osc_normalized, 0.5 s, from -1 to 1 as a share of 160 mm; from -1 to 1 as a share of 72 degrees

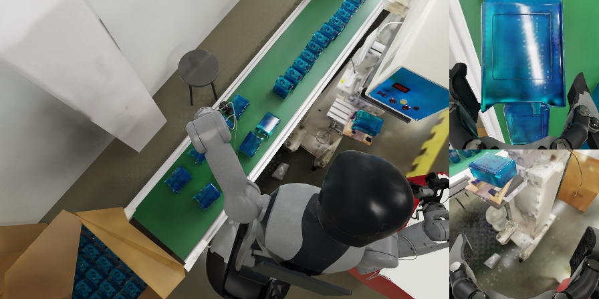R 360 -452 239, 89 36 -28, 38 -93 1, 121. L 341 455 88, 25 -9 -96, -42 -91 -2, 106. Camera -46 295 1290, 23 8 -97, 31 -95 0

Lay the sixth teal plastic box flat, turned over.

[0.000, 0.000, 0.000, 0.000, 0.000, 0.000, -1.00, -0.045, -0.007, -0.155, -0.117, -0.262, 0.041, -0.08]
